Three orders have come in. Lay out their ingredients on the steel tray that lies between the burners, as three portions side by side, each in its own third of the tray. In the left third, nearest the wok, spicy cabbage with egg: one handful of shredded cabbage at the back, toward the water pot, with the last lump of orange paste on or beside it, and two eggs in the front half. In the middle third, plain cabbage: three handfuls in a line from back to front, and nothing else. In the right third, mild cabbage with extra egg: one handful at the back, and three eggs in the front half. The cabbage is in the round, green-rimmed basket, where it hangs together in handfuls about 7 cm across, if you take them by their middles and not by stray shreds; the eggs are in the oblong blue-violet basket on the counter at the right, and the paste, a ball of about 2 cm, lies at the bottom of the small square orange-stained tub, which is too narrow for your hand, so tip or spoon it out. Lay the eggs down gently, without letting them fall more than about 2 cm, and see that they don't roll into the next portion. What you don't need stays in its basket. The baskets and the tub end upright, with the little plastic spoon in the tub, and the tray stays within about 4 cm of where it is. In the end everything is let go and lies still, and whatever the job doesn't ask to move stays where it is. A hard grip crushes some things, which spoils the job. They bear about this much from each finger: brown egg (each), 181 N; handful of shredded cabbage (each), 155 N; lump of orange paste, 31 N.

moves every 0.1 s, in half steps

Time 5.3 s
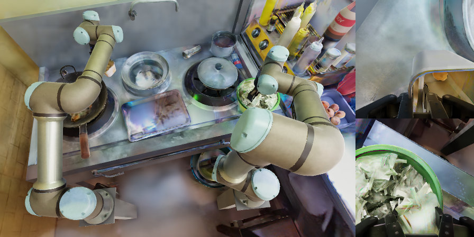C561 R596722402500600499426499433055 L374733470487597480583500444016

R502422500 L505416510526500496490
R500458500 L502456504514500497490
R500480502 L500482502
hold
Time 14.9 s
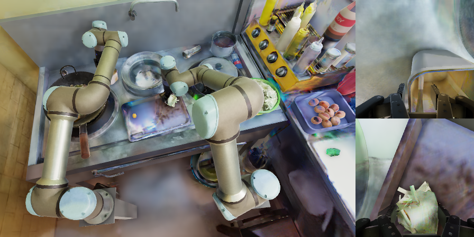C561 R484754422500600499424500435069 L372752467483591462583491444045

R498412502 L500484500
R498382502 L502464502
R512356503500510500493 L504422506510500495500
R524352502500520500493 L506400506519500491500
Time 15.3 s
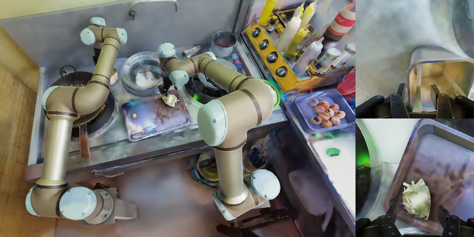C561 R485733422500600499422499437066 L373745468485592464582492444045

R572378501502530500493 L505366508527500488540
R610406499502532500500 L503346510531498488540
R647446495500534500500 L491344487531498486540
R653464496500534500500 L478350463531498486528
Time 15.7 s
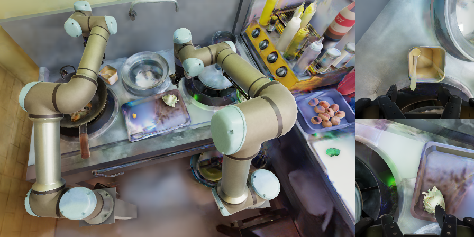C561 R505717422500600500411500454062 L373719467493598482582496443077

R657484494500534500500 L453384421531498486516
R659488496500534500500 L436410398533498488500
R659490496500534500500 L422442373523500491500
R659490496500532500500 L422448371512500495500
